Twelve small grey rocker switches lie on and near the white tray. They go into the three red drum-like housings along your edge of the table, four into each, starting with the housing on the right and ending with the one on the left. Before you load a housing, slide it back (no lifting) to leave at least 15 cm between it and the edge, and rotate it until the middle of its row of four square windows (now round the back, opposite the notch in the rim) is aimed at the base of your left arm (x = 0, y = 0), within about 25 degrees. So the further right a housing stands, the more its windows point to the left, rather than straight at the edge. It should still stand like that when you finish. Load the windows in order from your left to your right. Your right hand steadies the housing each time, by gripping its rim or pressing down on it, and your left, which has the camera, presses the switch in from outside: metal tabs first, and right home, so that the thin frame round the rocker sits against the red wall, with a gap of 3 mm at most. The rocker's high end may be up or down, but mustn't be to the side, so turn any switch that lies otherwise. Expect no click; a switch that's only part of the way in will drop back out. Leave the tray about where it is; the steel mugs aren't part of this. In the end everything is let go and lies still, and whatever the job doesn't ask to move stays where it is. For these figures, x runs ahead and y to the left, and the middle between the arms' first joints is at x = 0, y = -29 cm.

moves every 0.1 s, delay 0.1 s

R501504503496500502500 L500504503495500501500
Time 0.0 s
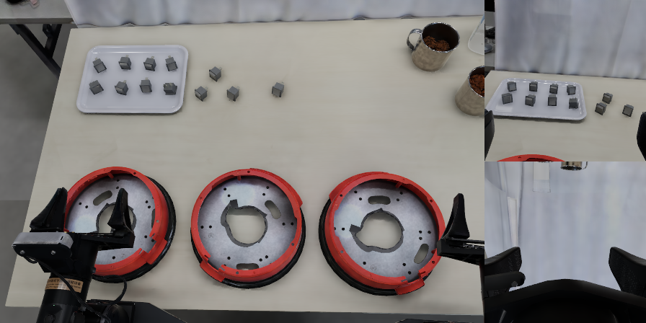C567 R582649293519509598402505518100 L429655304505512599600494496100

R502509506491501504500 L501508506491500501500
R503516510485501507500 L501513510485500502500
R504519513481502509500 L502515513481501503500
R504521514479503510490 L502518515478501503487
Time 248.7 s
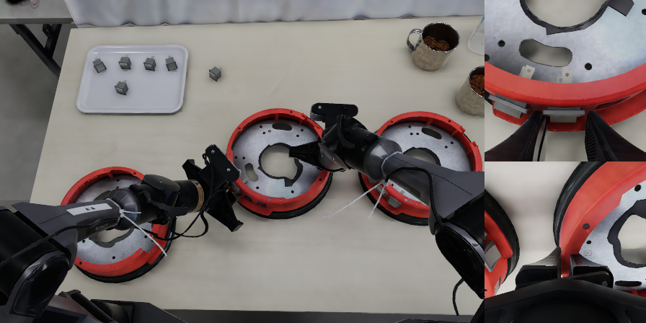C567 R530698332504596527401500512008 L483700317545583533559500420029

R500510492497499499493 L492501496
R501510492497499498493 L492501497501498500500
R500510491497499498493 L492501498
R500510492497499499493 L493501498
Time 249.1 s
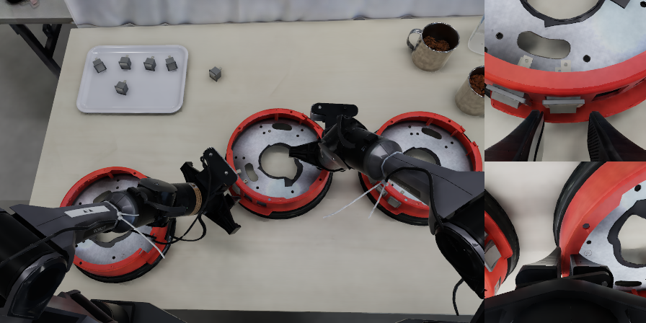C567 R530698332504596527401500512008 L481701316545583533560500420032

R500510492497499499493 L494500499
R501510492497499498493 L496500499501499500494
R500510491497499498493 L497500499501499500494
R500510492497499499493 L499500501500499500488
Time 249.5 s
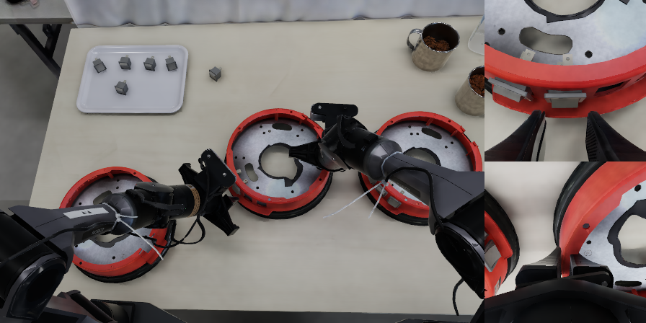C567 R530698332504596527401500512008 L481701316545583534560501420027

R501510492497499499493 L501500502500499500488
R500510492497499498493 L502500503500499500488
R500510491497499498493 L504499505500499501490
R500510491497499499493 L504500505500499501493
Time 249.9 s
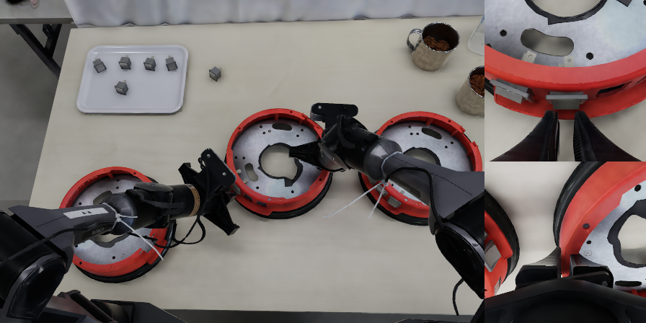C567 R530698332504596527401500512008 L481700316545582535561500421008

R500510492497499499493 L504502504
R500510492497499498493 L502504502
R500510492497499498493 L502502502
R501510492497499499493 L500502501
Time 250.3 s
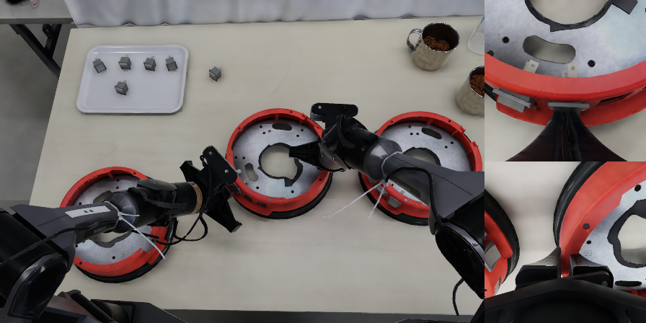C567 R530698332504596527401500512008 L482700317544583535561501421002

R501510492497499499493 L497502499
R500510492497499498493 L495502498
R500510491497499498493 L495502498
R500510491497499499493 L496502498
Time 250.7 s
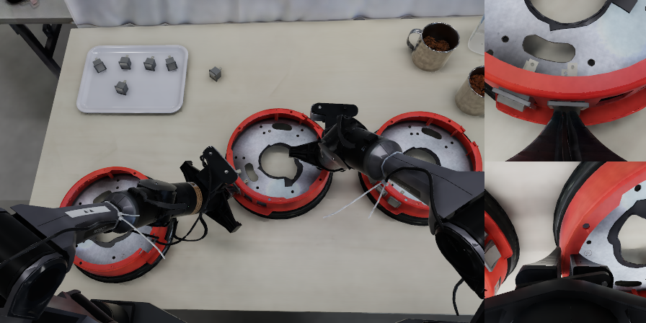C567 R530698332504596527401500512008 L482701316544583535561501420002

R500510492497499499493 L498501499
R501510492497499498493 L498500499
R500510491497499498493
R500510491497499499493 L498500499
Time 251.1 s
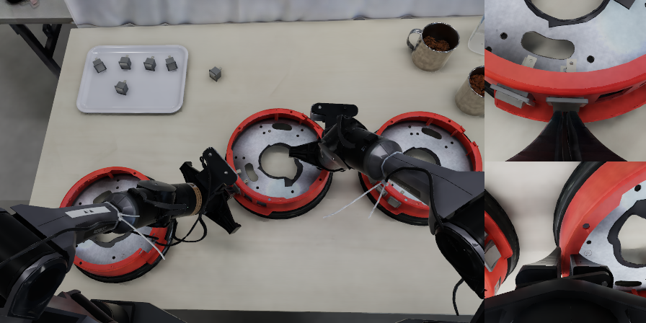C567 R530698332504596527401500512008 L481701316544583534561501420002

R500510492497499499493
R500510492497499498493
R500510492497499498493
R501510492497499499493
R500510492497499499493
R500510492497499498493
R500510491497499498493
R501510492497499499493 L495500497
R500510492497499499493 L490501494
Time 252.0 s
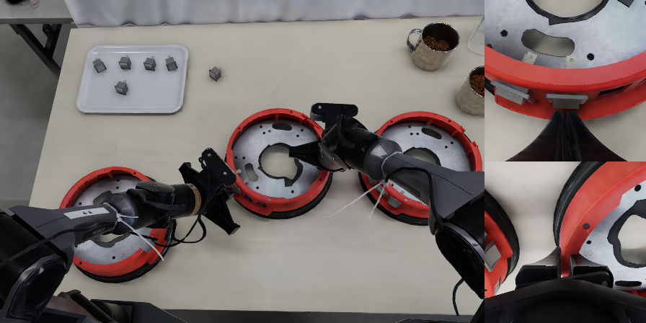C567 R530698332504596527401500512008 L481701316544583535561501421002

R500510492497499498493 L491501499500504500500
R500510491497499498493 L494500506499508500500
R500510492497499499493 L497499511499512500500
R500510492497499499493 L499500512498513500500
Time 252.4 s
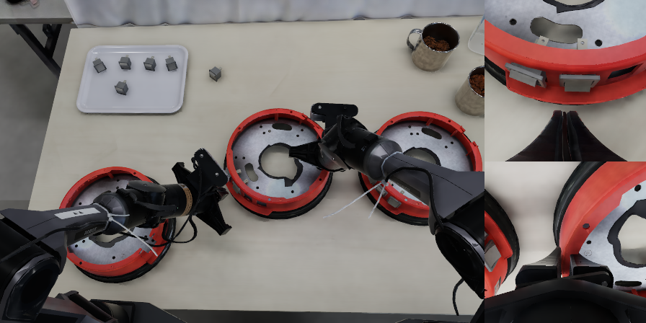C567 R530698332504596527401500512008 L477700317546583533556502417002

R501510492497499498493 L499502511498513501500
R500510491497499498493 L499503509498511501500
R500510491497499499493 L499504507500509499500
R500510492497499499493 L500504504500506500500
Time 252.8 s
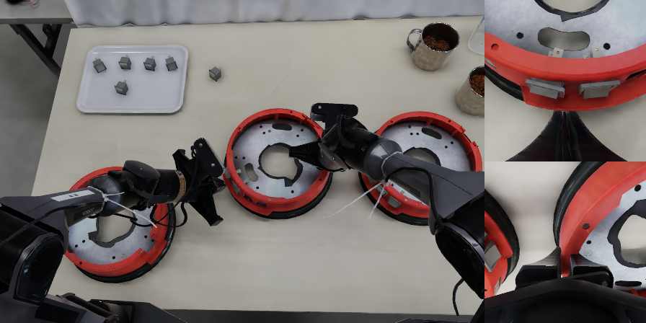C567 R530698332504596527401500512008 L476700320550582527547501412002

R501510492497499498493 L501503502500504500500
R500510492497499498493 L502503501
R500510492497499499493 L502503500
R500510492497499499493 L502503500
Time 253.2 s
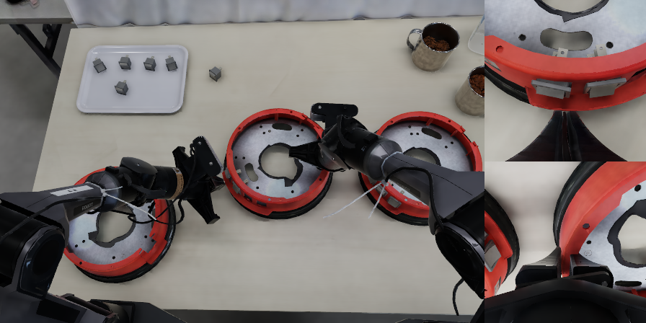C567 R530698332504596527401500512008 L476700321551582526545501411002

R501510492497499498493 L502503500
R500510492497499498493 L502502500
R500510491497499499493
R500510492497499499493
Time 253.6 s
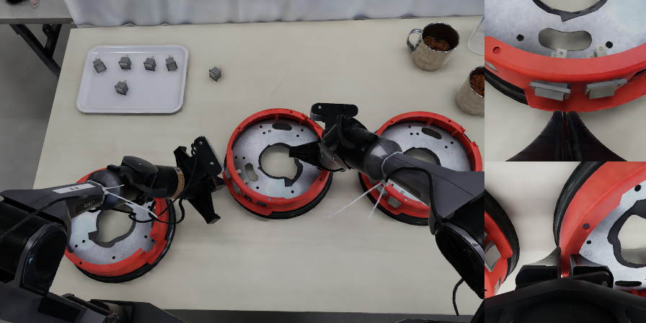C567 R530698332504596527401500512008 L476701321551582525544501410002

R500510492497499498493
R500510491497499498493
R500510492497499499493
R501510492497499499493
R501510492497499498493 L500500500499500501500
R500510491497499498493 L500500500500500500500
R500510491497499499493
R500510492497499499493
R501510492497499498493
R500510492497499498493
R500510491497499499493
R500510492497499499493
R501510492497499498493
R500510492497499498493
R500510491497499499493
R501510492497499499493
R501510492497499498493
R500510492497499498493
R500510491497499499493
R500510492497499499493 L500500501499501500500
R500510492497499498493 L499500502499502501500
R500510491497499498493 L499501503501502500500
R500510492497499499493 L499500503
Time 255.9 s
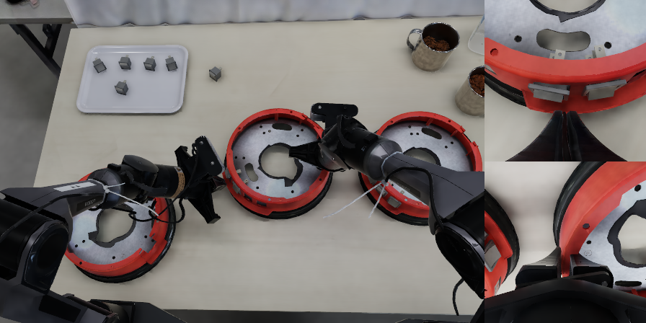C567 R530698332504596527401500512008 L477701321551582525542501409002

R501510492497499499493 L499500502
R501510492497499498493
R500510491497499498493
R500510491497499499493
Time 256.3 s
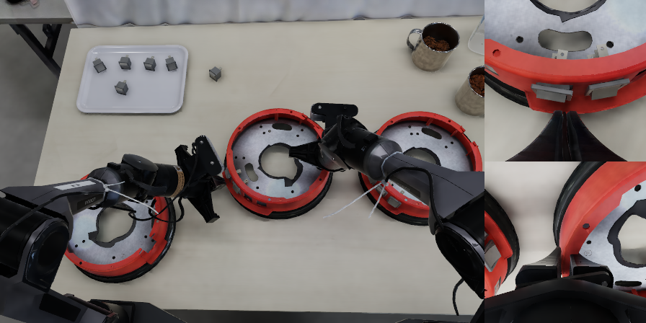C567 R530698332504596527401500512008 L476701321551582525542501409002

R500510492497499499493
R500510492497499498493
R500510491497499498493
R500510492497499499493
R500510492497499499493
R501510492497499498493
R500510491497499498493
R500510492497499499493
R500510492497499499493 L500500502500502499500
R501510492497499498493
R500510492497499498493
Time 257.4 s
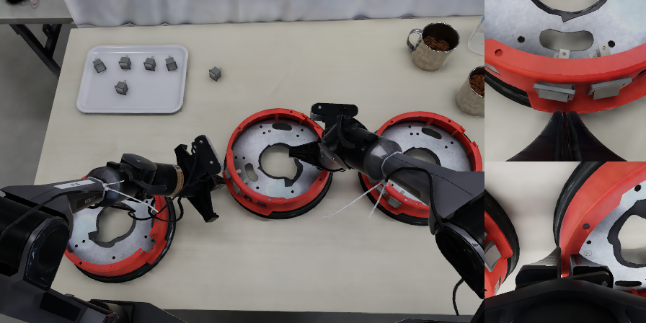C567 R530698332504596527401500512008 L476701322552582524541501409002

R500510492497499499493
R501510492497499499493
R500510492497499498493
R500510491497499498493
R500510491497499499493
R500510492497499499493
R500510492497499498493
R500510492497499498493
R500510492497499499493
R501510492497499499493
R501510492497499498493
R500510491497499498493
R500510491497499499493 L500500501501502497500
R500510492497499499493 L499500502502503494500
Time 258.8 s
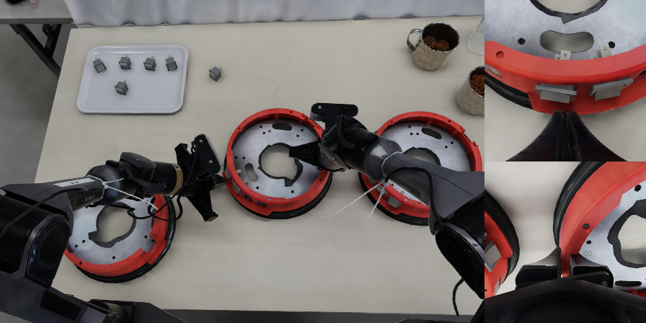C567 R530698332504596527401500512008 L476701322553581524539501408002

R500510492497499498493 L500499503502504492500
R500510491497499498493 L500499502502504491500
R500510492497499499493 L500500499501503494500
R500510492497499499493 L500501498500501496500
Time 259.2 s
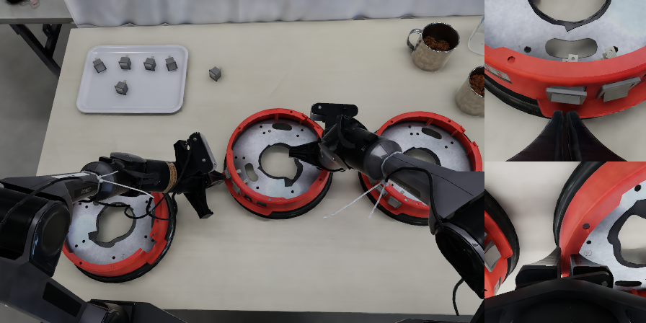C567 R530698332504596527401500512008 L476701324561576524535501406002

R501510492497499498493 L500501497
R500510492497499498493 L500502496
R500510491497499499493 L500502496
R501510492497499499493 L500502496
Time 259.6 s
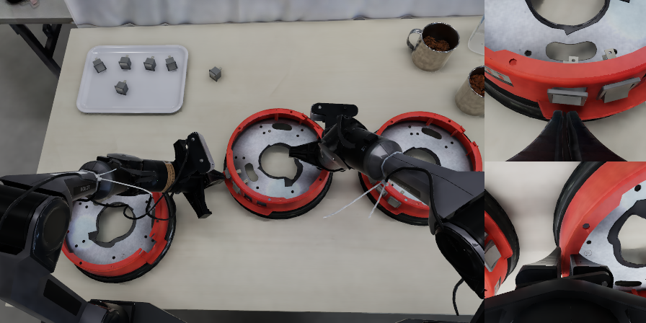C567 R530698332504596527401500512008 L476701324562575524535501406002

R501510492497499498493 L500501498
R500510491497499498493
R500510491497499499493
R500510492497499499493
R500510492497499498493
R500510492497499498493
R500510492497499499493
R501510492497499499493 L501500500
R501510492497499498493 L503500501501500501500
R500510491497499498493 L503500501
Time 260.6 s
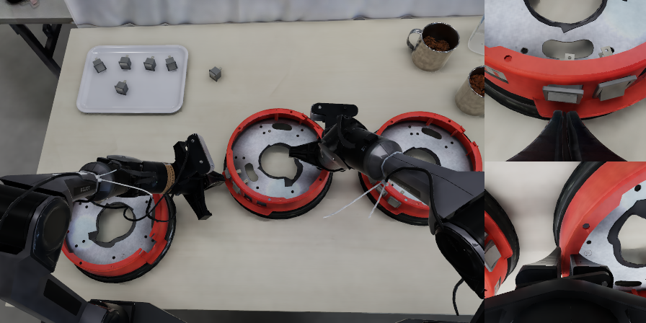C567 R530698332504596527401500512008 L476701323562575523535500406002

R500510491497499499493 L503500501
R500510492497499499493 L504500502
R501510492497499498493 L505501503
R500510492497499498493 L505500504
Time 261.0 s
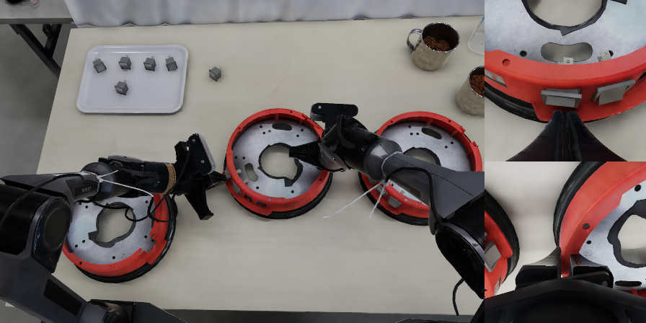C567 R530698332504596527401500512008 L477701323562575523535500406002

R500510492497499499493 L505500505
R501510492497499499493 L505499505
R500510492497499498493 L504499505
R500510491497499498493 L500499503
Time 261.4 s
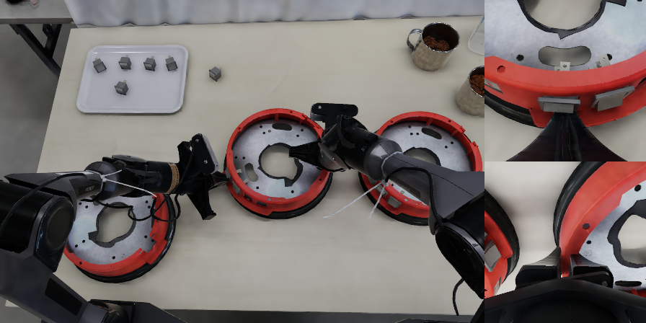C567 R530698332504596527401500512008 L478701323562575523535500406002

R500510491497499499493 L496499502
R500510492497499499493 L493499502
R501510492497499498493 L494499501
R500510492497499498493 L496498501
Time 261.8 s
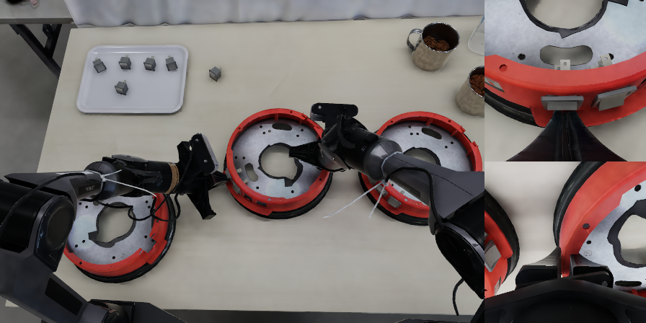C567 R530698332504596527401500512008 L477702324562575524536499407002

R500510492497499499493 L499498500
R501510492497499499493 L500497500
R500510492497499498493 L500497500
R500510491497499498493 L500497500
R500510491497499499493 L500497501
R501510492497500499493 L500498501
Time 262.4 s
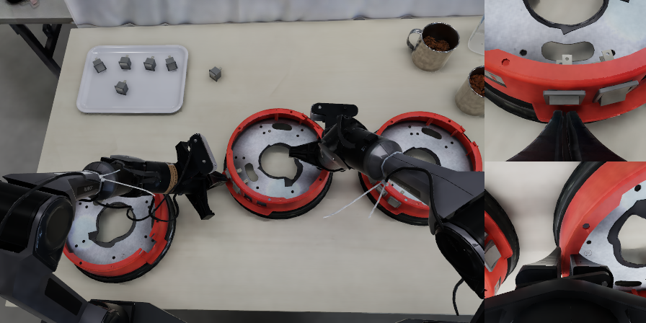C567 R530698332504596527401500512008 L477702324562575523536500407002

R501510492497499498493
R500510491497499498493
R500510492497499499493
R500510492497499499493
R501510492497499498493
R500510492497499498493 L497491503501499499500
R500510492497499499493 L494482505502498498500
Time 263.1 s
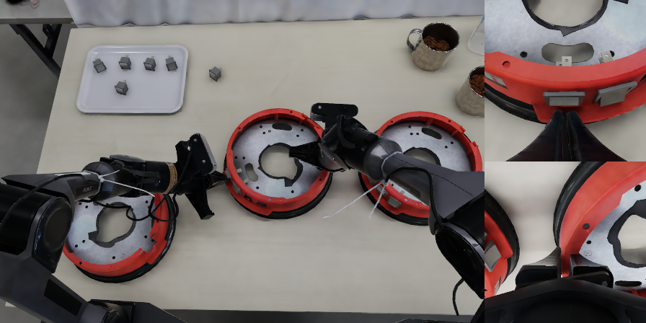C567 R530698332504596527401500512008 L477701324562575524535501406002

R500510492497499499493 L493473519506495498516
R501510492497499498493 L493467532510493498516
R500510491497499498493 L495469541512492499533
R500510492497499499493 L494474544513491500525
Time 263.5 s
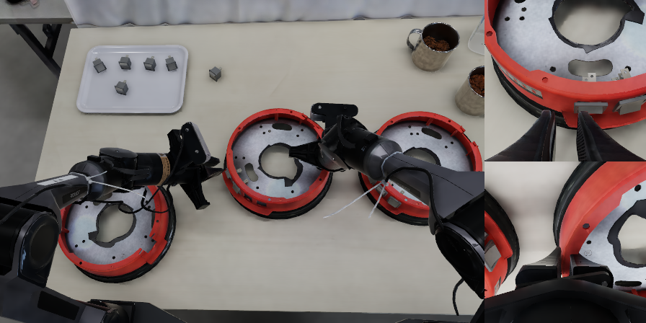C567 R530698332504596527401500512008 L475692332561571534540510409030

R500510492497499499493 L493478544512491500512
R500510492497499498493 L495484532509493500500
R500510491497499498493 L493486533509492501500
R501510491497499499493 L492487537509491501500
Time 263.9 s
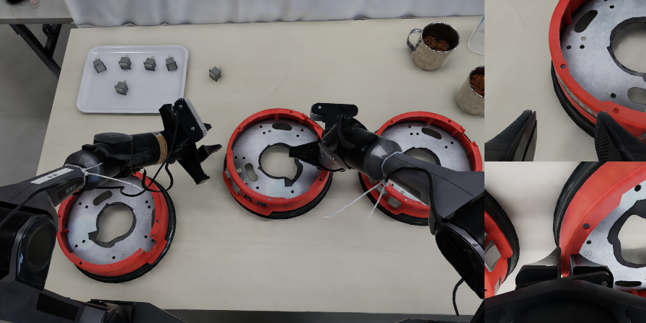C567 R530698332504596527401500512008 L473686343557567547547520414042

R500510492497499499493 L490485544510490502500
R500510492497499498493 L492491533507492501500
R500510492497499498493 L489493532506491502500
R500510492497499499493 L487493535506489502500
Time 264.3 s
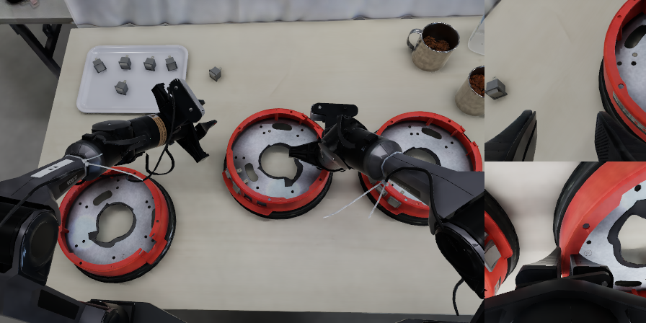C567 R530698332504596527401500512008 L470681354551563558553530421042

R501510492497499499493 L484491542507488503500
R501510492497499498493 L488494532505490502500
R500510491497499498493 L486496531504490503500
R500510491497499499493 L483496534504488503500
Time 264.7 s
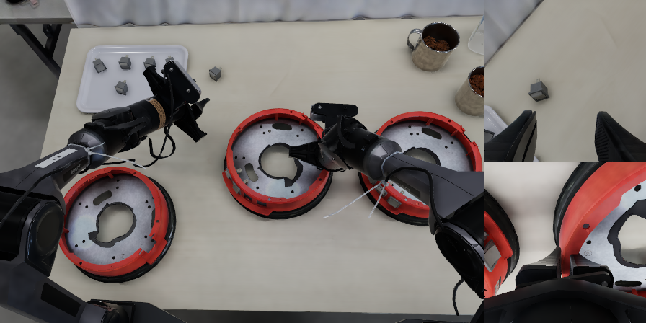C567 R530698332504596527401500512008 L466678365542560568559539429042

R501510492497499499493 L479494540504486504500
R500510492497499498493 L484497530503489503500
R500510491497499498493 L482500529501488503500
R500510491497499499493 L479502532499487504500
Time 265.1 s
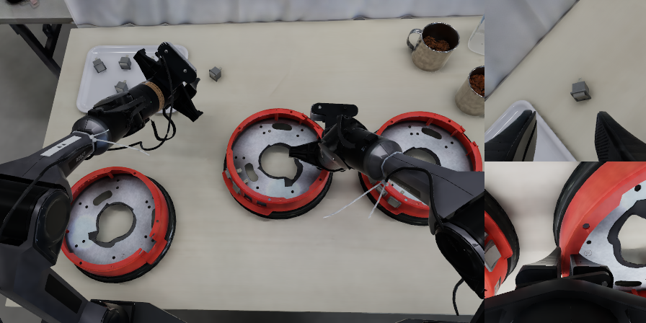C567 R530698332504596527401500512008 L460676375531558575565545439042

R500510492497499499493 L476502536498485504500
R501510492497499498493 L473503537497483504500
R500510492497499498493 L471505536496482505500
R500510492497499499493 L474506530496484504500
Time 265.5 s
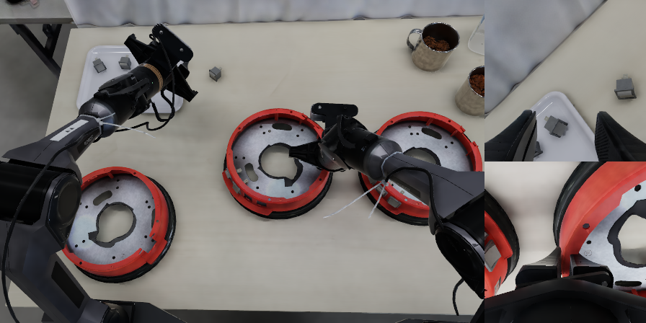C567 R530698332504596527401500512008 L452675387514559579572549451042

R501510492497499499493 L476513526490484503500
R501510492497499498493 L478519525486483501500
R500510491497499498493 L489527518481487498500
R500510491497499499493 L500533510478491495500
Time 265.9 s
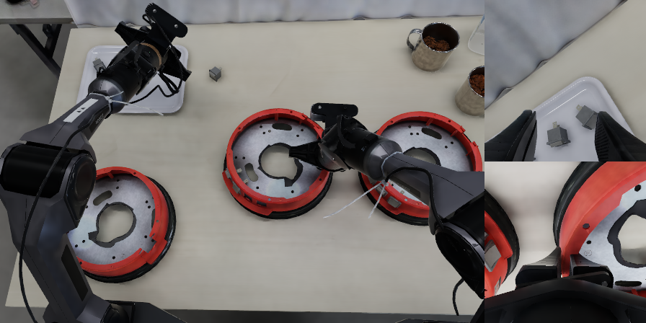C567 R530698332504596527401500512008 L445679395498568573579546459042

R500510492497499499493 L516534501477499492500
R501510492497499498493 L526533496477504489500
R500510491497499498493 L534529492479509487500
R500510492497499499493 L538525490482511486500
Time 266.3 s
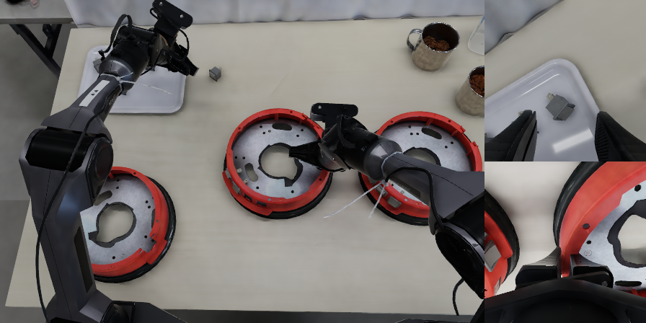C567 R530698332504596527401500512008 L451689395506584554582527449042

R500510492497499499493 L527517492488508490500
R501510492497499498493 L524517492491507491500
R500510491497499498493 L521516493492507492500
R500510492497499499493 L522517494492508492500
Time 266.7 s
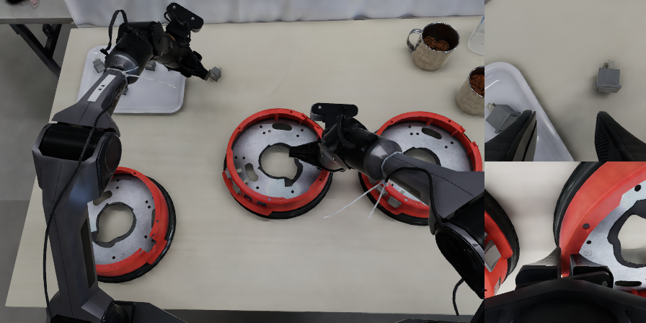C567 R530698332504596527401500512008 L460694392520588543579511440042

R501510492497499499493 L519516494493507493500
R501510492497499498493 L513515495495504495500
R500510491497499498493 L508514497497503497500
R500510491497499499493 L506513499498501497500
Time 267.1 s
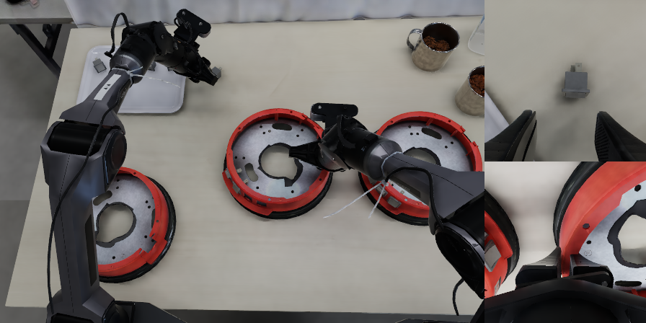C567 R530698332504596527401500512008 L464698391528589536576503435042

R500510492497499499493 L505513500498501498500
R500510492497499498493 L504513500
R500510492497499498493 L504512500499501498500
R501510492497499499493 L504511501
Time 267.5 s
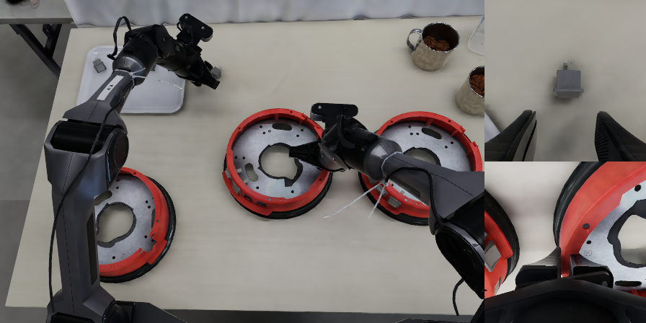C567 R530698332504596527401500512008 L465701390529589534575501434042

R501510492497499499493 L504509501
R500510492497499498493 L502508501
R500510491497499498493 L501507501
R500510491497499499493 L501506501
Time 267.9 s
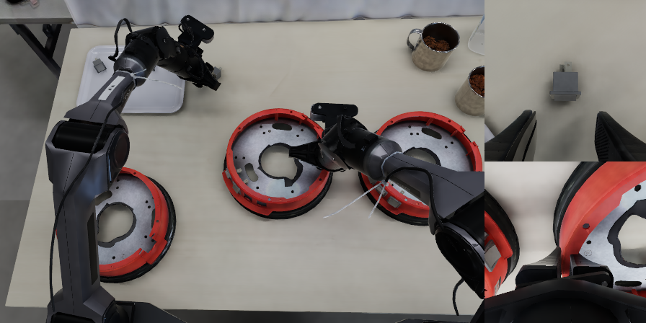C567 R530698332504596527401500512008 L466701390530589534574501433042

R500510492497499499493 L502506501
R501510492497499498493 L501505500
R500510491497499498493 L500502500
R500510491497499499493
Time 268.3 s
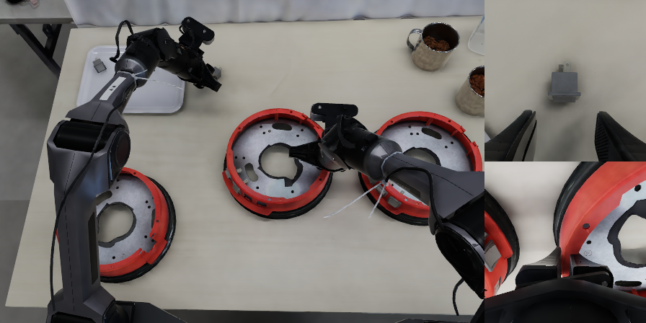C567 R530698332504596527401500512008 L466703390530589534575500433042

R500510492497499499493
R500510492497499498493
R500510491497499498493
R500510492497499499493
R501510492497499499493
R501510492497499498493 L503504503
R500510491497499498493 L506508506501500501500
R500510491497499499493 L506507505
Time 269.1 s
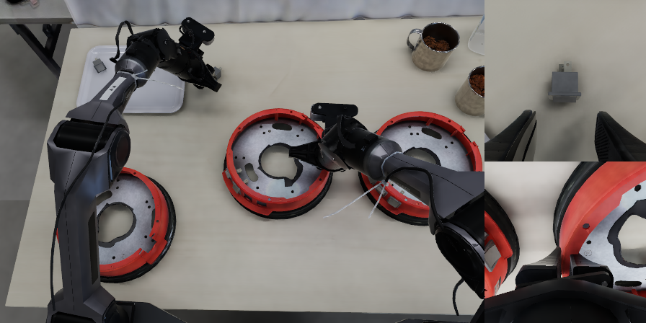C567 R530698332504596527401500512008 L466704391530589534575500433042

R501510492497499499493 L504508505
R500510492497499498493 L505507504
R500510491497499498493 L506507504
R500510491497499499493 L506506503
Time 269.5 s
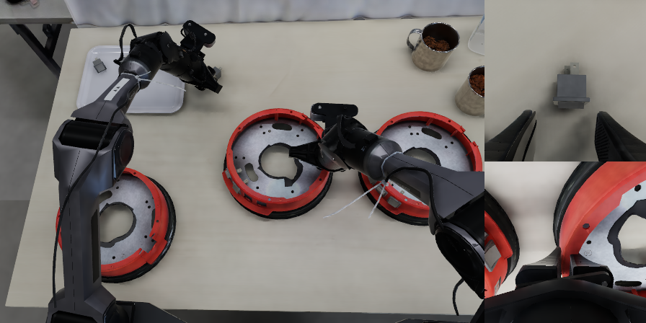C567 R530698332504596527401500512008 L466708392530589534575500434042

R500510492497499499493 L506504503
R501510492497499498493 L506503502501501501494
R500510491497499498493 L506504502501501501494
R500510491497499499493 L506504501
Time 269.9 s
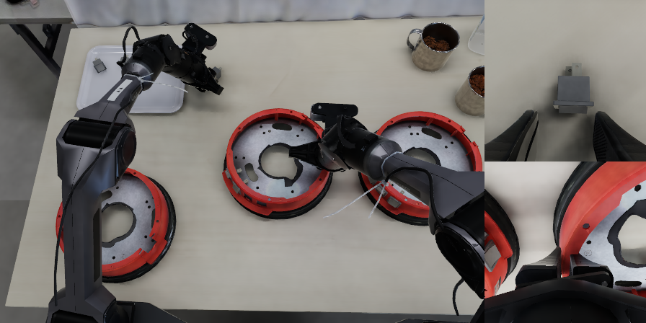C567 R530698332504596527401500512008 L466710392530589534575500434037

R500510492497499499493 L505502501
R500510492497499498493 L504500501
R500510492497499498493 L504499500
R500510492497499499493 L504499500
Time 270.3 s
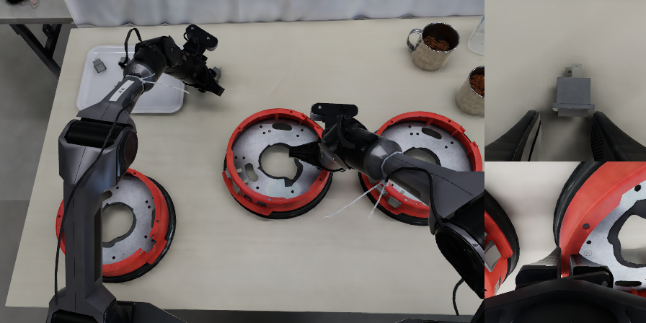C567 R530698332504596527401500512008 L467711392529589534575501434037

R500510492497499499493 L504499500
R500510492497499498493 L504499500
R500510492497499498493 L504499500
R500510492497499499493 L503499500
R500510492497499499493
R500510492497499498493
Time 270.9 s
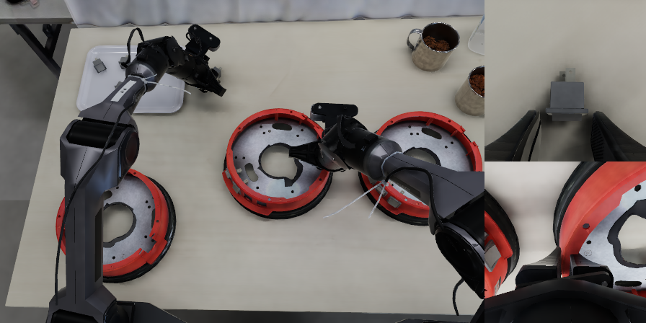C567 R530698332504596527401500512008 L468711392529589534574501433037

R500510491497499498493
R501510492497499499493
R501510492497499499493
R500510492497499498493 L500500500500500499494
R500510491497499498493 L499500500500500499494
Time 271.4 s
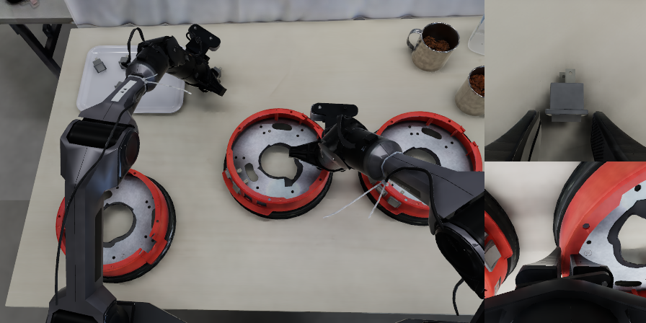C567 R530698332504596527401500512008 L468711392529589535575501433034

R500510491497499499493 L499500500500500500488
R500510492497499499493 L500500500500500500488
R501510492497499498493 L499500500500500500488
R500510492497499498493 L499500500500500500488
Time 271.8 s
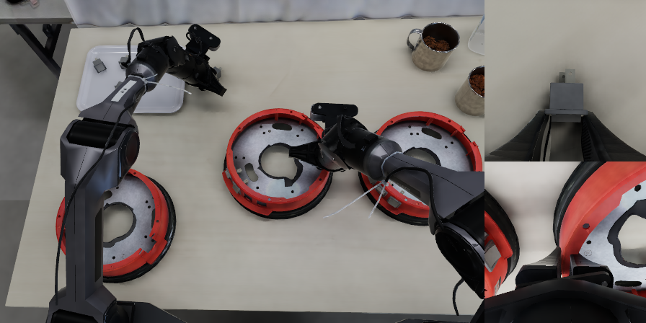C567 R530698332504596527401500512008 L468711392529589535575501433024

R500510492497499499493 L500500500500500500494
R500510492497499499493 L499500500500500500494
R501510492497499498493 L499495500500500500494
R500510491497499498493 L500491500500500500504
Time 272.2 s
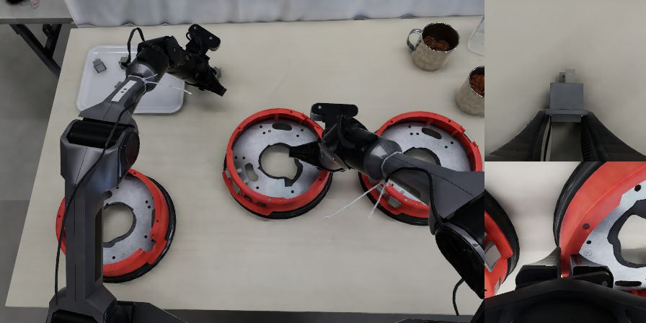C567 R530698332504596527401500512008 L468711392529589535575501433023

R500510491497499499493 L500479496499498498500
R500510492497499499493 L501466492498497497500
R500510492497499498493 L503463480497494495500
R500510492497499498493 L505467468496491492500
R501510492497499499493 L507475462495489491500
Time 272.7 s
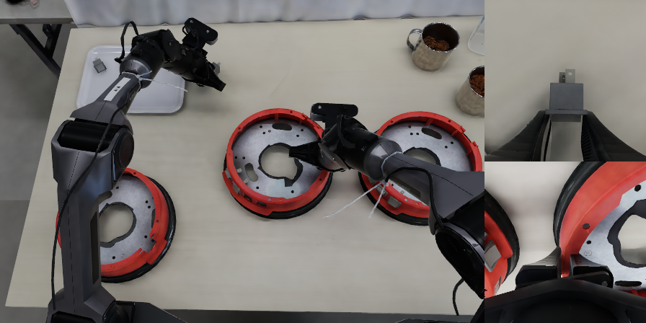C567 R530698332504596527401500512008 L468701387531589534578497437023

R501510492497499499493 L517477464499490490500
R500510492497499498493 L525476468502492490500
R500510491497499498493 L530474470505493490500
R500510491497499499493 L523479480505495493500
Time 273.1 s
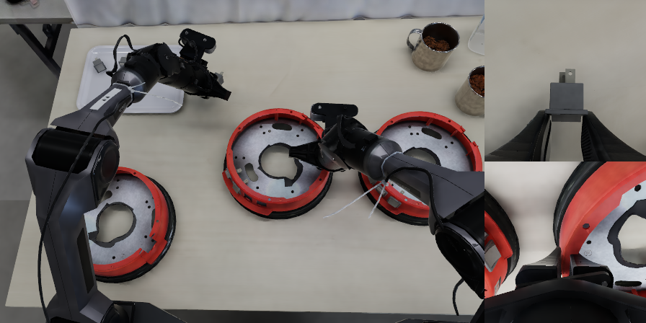C567 R530698332504596527401500512008 L474695376536586537583489445023

R500510492497499499493 L523479481506495493500
R500510492497499498493 L524477479507495493500
R500510491497499498493 L527475474509495492500
R501510492497499499493 L523479480507496493500
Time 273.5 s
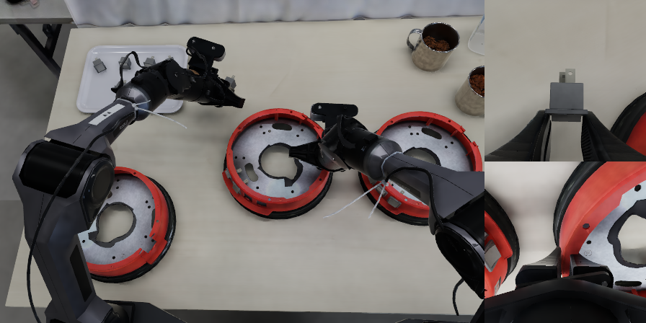C567 R530698332504596527401500512008 L482690369539580545585487449024

R500510492497499499493 L520478479508496493500
R500510492497499498493 L518476475510495494500
R500510491497499498493 L520473470512495493500
R501510492497499499493 L516478478509497495500
